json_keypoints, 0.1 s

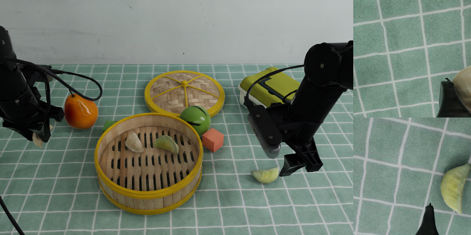R 375 -179 71, 6 11 -99, 97 21 8, 55. L 440 293 80, 13 -3 -99, -15 -99 1, 24. Camera 11 27 510, 74 -2 -67, -2 -100 1
{"right": {"points": [368.1, -191.5, 190.4, 338.2, -186.6, 68.3, 411.7, -170.7, 74.2]}, "left": {"points": [423.7, 296.4, 199.4, 436.3, 271.3, 80.7, 443.0, 314.4, 80.3]}}

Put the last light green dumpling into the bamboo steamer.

{"right": {"points": [368.4, -191.8, 188.0, 337.1, -186.3, 66.2, 411.3, -170.7, 71.5]}, "left": {"points": [423.7, 296.7, 199.3, 437.2, 278.1, 80.6, 441.9, 308.5, 80.3]}}
